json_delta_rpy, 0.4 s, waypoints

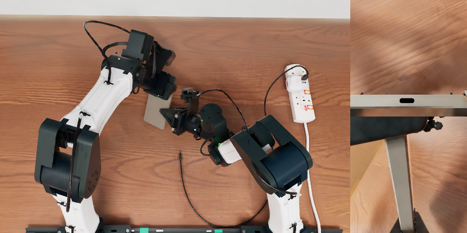R 362 66 82, 48 84 -24, 53 -50 -69, 8. L 430 65 126, 29 -43 -85, -52 -82 24, 78. Camera 25 30 904, 36 0 -93, 1 -100 0

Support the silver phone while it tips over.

{"right": {"position": {"x": -8.0, "y": 2.6, "z": 1.6}, "rotation": {"roll": 5.8, "pitch": 9.4, "yaw": -2.3}, "grip": 0.00}, "left": {"position": {"x": -1.1, "y": 4.9, "z": -21.9}, "rotation": {"roll": 0.9, "pitch": 0.3, "yaw": 2.1}, "grip": 0.74}}
